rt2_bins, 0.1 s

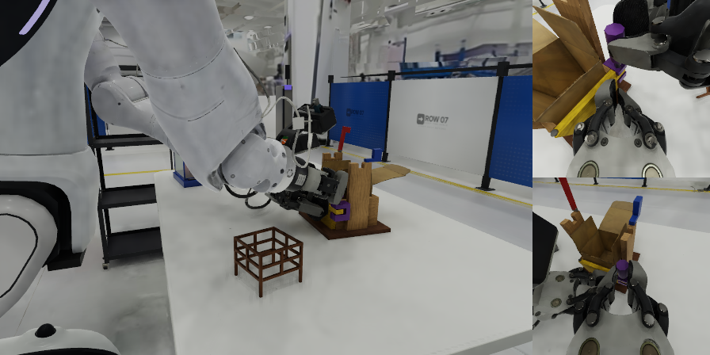R 492 -217 98, 89 30 -34, 31 -95 -4, 18. L 480 -183 42, 48 -80 -37, -86 -52 0, 0. Camera 161 -746 267, 33 91 -24, 94 -34 0

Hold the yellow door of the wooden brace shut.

0 128 128 126 128 128 128 255 128 128 128 128 128 128 255
